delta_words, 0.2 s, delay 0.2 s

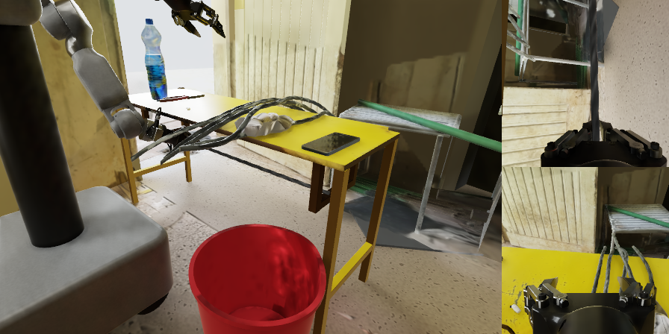R -108 -8 873, 46 55 69, 83 2 -56, 88. L -177 384 1067, 75 45 49, -32 89 -32, 11. Camera 239, 0 40 92, 100 -1 0

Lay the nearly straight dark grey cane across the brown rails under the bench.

L down 8 near 3 tipnear 1 tipleft 1 close 11
